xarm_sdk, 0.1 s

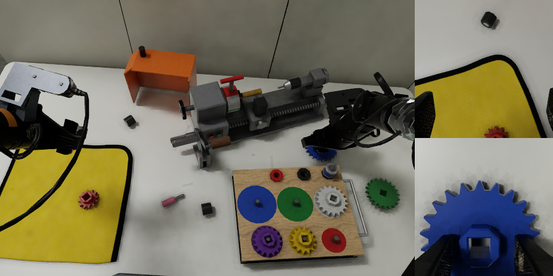R 407 -321 23, 23 7 -97, 25 -97 -1, 41. L 294 225 230, 56 -15 -81, -26 -97 0, 74. Camera 6 -54 708, 51 3 -86, 6 -100 0
right.set_servo_cartesian([407.4, -320.7, 22.7, -179.4, -13.8, 14.3])
right.set_gripper_position(353)
left.set_servo_cartesian([293.6, 224.8, 229.9, -179.7, -35.7, -15.3])
left.set_gripper_position(626)

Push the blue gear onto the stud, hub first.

right.set_servo_cartesian([411.5, -318.1, 23.9, -179.3, -14.3, 14.6])
right.set_gripper_position(362)
left.set_servo_cartesian([297.7, 224.7, 228.5, -178.6, -36.6, -16.9])
left.set_gripper_position(627)
